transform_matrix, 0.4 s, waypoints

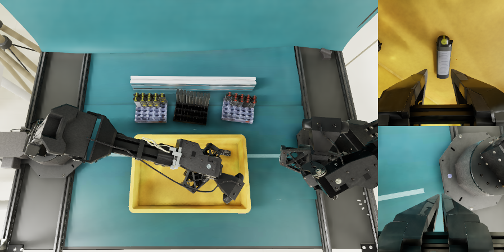R -37 -317 172, 49 -29 -82, -17 -96 24, 2. L -69 -7 41, 11 17 -98, -83 56 0, 31. Camera -158 24 806, 29 -1 -96, 0 -100 1
right matrix: 0.855 -0.171 0.490 -0.037 -0.022 -0.955 -0.295 -0.317 0.518 0.241 -0.821 0.172; gripper: 0.002
left matrix: -0.550 -0.828 0.109 -0.069 -0.811 0.561 0.167 -0.007 -0.199 0.004 -0.980 0.041; gripper: 0.031

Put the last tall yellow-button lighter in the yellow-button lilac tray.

right matrix: 0.855 -0.171 0.490 -0.037 -0.022 -0.955 -0.295 -0.318 0.519 0.242 -0.820 0.172; gripper: 0.001
left matrix: -0.551 -0.815 0.180 -0.092 -0.774 0.580 0.254 -0.030 -0.312 0.000 -0.950 0.049; gripper: 0.032
